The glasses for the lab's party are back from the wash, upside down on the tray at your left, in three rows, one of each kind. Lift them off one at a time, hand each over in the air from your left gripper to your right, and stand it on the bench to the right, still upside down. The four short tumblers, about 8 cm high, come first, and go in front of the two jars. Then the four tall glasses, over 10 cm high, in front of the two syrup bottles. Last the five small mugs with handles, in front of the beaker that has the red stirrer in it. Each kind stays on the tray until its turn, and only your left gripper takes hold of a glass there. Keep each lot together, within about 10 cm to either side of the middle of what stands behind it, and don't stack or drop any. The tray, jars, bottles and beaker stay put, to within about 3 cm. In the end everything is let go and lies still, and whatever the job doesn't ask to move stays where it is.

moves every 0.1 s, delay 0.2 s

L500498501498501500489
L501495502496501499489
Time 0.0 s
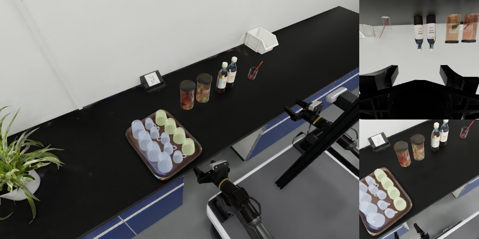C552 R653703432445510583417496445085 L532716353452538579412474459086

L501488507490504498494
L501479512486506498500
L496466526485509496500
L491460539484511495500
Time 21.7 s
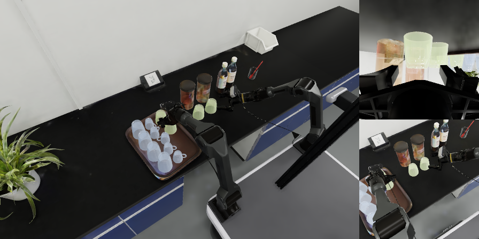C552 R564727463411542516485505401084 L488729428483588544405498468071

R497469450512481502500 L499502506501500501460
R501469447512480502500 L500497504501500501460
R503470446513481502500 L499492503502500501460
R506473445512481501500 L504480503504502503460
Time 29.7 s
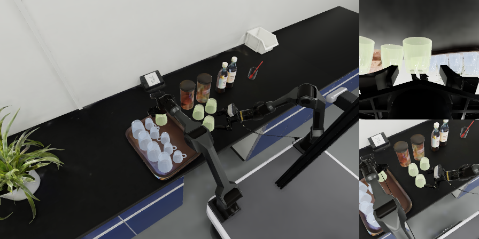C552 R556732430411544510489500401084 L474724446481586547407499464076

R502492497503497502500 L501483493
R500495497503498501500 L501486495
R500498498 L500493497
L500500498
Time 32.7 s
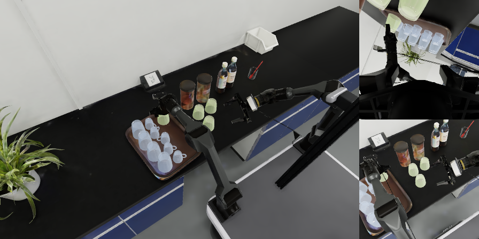C552 R568700418409533476537542417084 L482722445484588545403494476058

R499501512499504498500 L583450501503533513490
R497502514498505499500 L585455495503534513490
R496503515497506499500 L584460487503534513490
R495503515497506499500 L582463482503534513490
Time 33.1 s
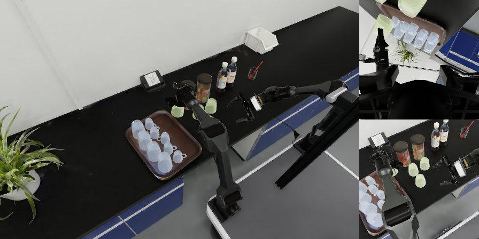C552 R570698417410534473541545420084 L509706443490586550403482513058

R495503515497507499500 L580467474504534513490
R495503515497507499500 L579472469504535512490
R495504514497506499500 L577478462505536512490
R496504511498505499500 L574483458505536513490
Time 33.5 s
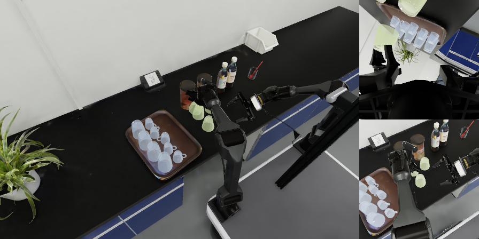C552 R570698418410534474540545420084 L536694431499585553419468549058

R497504507498503499500 L564490460505533511490
R499502503 L554495464504529510490
L537500476503521507490
L525504487502514504490
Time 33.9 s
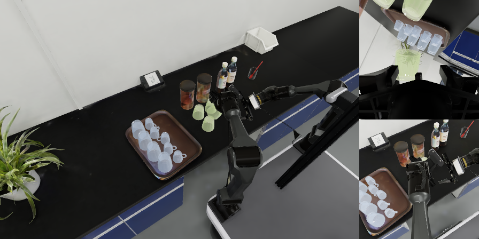C552 R569699421409534477537542417084 L558688413509583555449456574058

L514506499501507501490
L508508505500503500490
L506507509
L505507510
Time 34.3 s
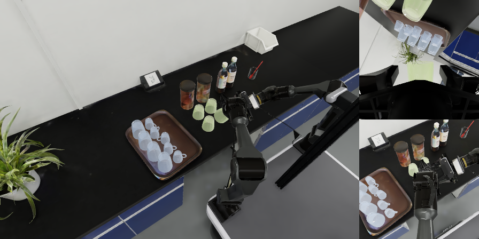C552 R569699421409534477537542417084 L563687407512582556460453578058

L504507510
L504507510
L504507509
L503506507
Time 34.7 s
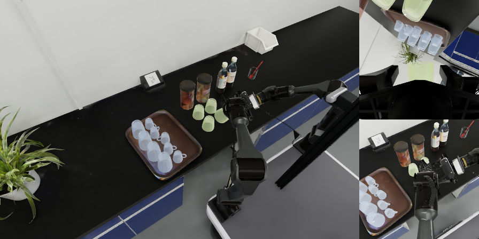C552 R569699421409534477537542417084 L563687407512582556460452578058

L502504504
L501500502
hold
hold
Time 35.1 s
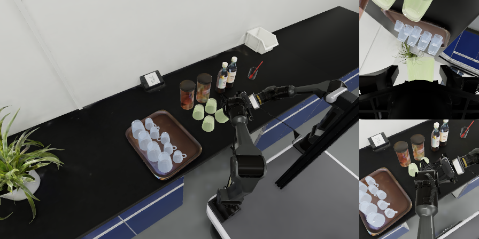C552 R569699421409534477537542417084 L564689409513582555460454579058

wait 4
R489500495501497501500
R478499489501495501500
R472500483502493502500
R470501478502492502500
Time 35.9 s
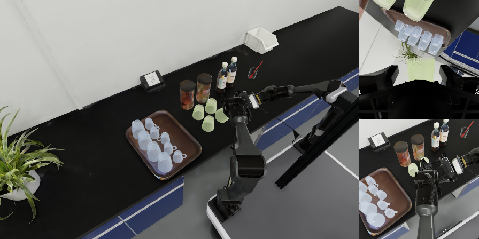C552 R566699421409534476537543418084 L564689409513582556460453579058

R478501483501494501500
R485500488501496501500
R493499493501498501460
R497499495501499500460
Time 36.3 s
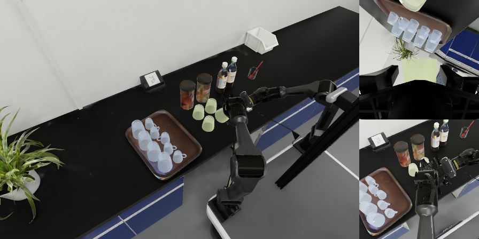C552 R558700416411533469543544421084 L564689409513582556460453579058

R499498496501499500460
R499498496501499500460
R499498496501499500460
R499498496
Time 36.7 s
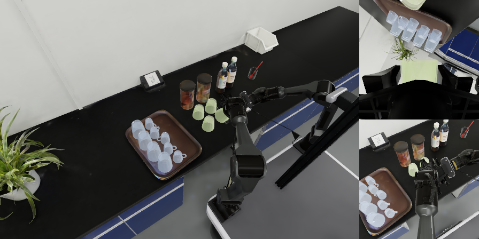C552 R558700416411533469543544421070 L564689409513582556460453579058

R499498497 L500501500500500500525
R500498499 L500501500500500500525
R503500501500501500490 L500498499501500500521
R506499504498502500490 L500497497
